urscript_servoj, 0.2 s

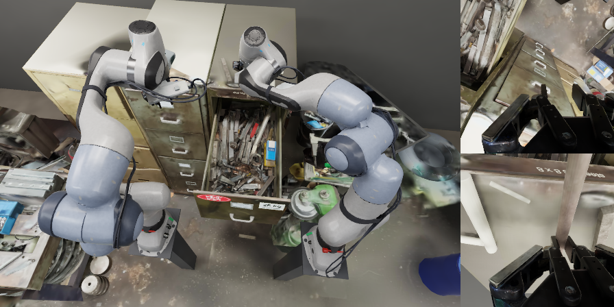R joints 27 13 13 -90 -26 128 45, 608 29 1521, 53 6 -85, -10 99 1, 16. L joints 10 -44 -16 -128 -5 93 -34, 342 329 1563, 13 8 -99, -53 85 0, 42. Camera -289 12 2278, 51 5 -86, 10 -99 0
servoj([0.4758, 0.2190, 0.2327, -1.5746, -0.4549, 2.2304, 0.7916]) # right
rq_move(208) # right
servoj([0.1682, -0.7602, -0.2710, -2.2390, -0.0958, 1.6314, -0.5934]) # left
rq_move(133) # left

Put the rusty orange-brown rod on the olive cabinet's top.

servoj([0.4711, 0.3435, 0.2166, -1.3874, -0.4616, 2.1962, 0.7409]) # right
rq_move(255) # right
rq_move(134) # left
